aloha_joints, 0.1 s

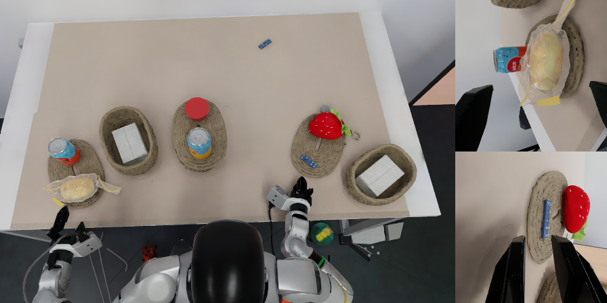R joints 5 -41 32 -41 -57 62 22, 268 -212 35, 88 -19 -44, 40 -22 89, 22. L joints 53 52 44 12 21 -47 1, 142 413 87, 93 8 -36, -34 -14 -93, 82. Camera -1 7 949, 37 0 -93, 2 -100 1
[0.924, 0.902, 0.776, 0.216, 0.365, -0.824, 0.013, 0.98, 0.093, -0.724, 0.551, -0.712, -0.995, 1.078, 0.392, 0.27]

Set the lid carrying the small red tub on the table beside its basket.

[0.953, 0.905, 0.787, 0.236, 0.341, -0.830, -0.015, 1.00, 0.093, -0.724, 0.551, -0.712, -0.995, 1.078, 0.392, 0.27]
